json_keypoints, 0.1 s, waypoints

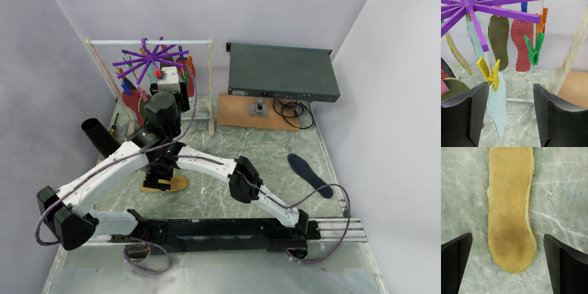R 199 227 69, -4 49 -87, 100 6 -1, 80. L 385 147 379, 100 10 -1, 10 -100 0, 50. Camera -123 6 856, 52 -3 -85, -2 -100 2
{"right": {"points": [203.8, 168.7, 173.9, 149.0, 224.2, 69.8, 249.3, 230.2, 68.7]}, "left": {"points": [265.8, 135.7, 379.9, 388.6, 112.5, 378.7, 382.0, 181.8, 378.8]}}

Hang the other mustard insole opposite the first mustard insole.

{"right": {"points": [203.5, 174.8, 147.8, 145.8, 229.4, 43.5, 251.4, 235.7, 42.0]}, "left": {"points": [265.5, 137.0, 379.3, 388.1, 112.3, 377.6, 382.1, 182.3, 377.9]}}
